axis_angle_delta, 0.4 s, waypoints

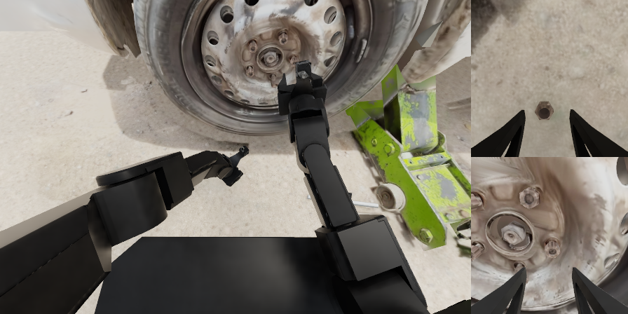R 653 -123 413, 100 1 0, 1 -97 23, 49. L 568 32 27, 23 -30 -92, -77 -64 1, 49. Base. Camera 220 25 761, 50 0 -87, 0 -100 0

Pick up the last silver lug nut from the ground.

right position: -6.9 2.3 -0.7; rotation: 0.35 -0.21 0.91 23.9; gripper: 5.0
left position: 0.2 0.1 -0.9; rotation: 0.49 0.45 0.74 0.1; gripper: 5.0
base: 0.0 0.0 0.0
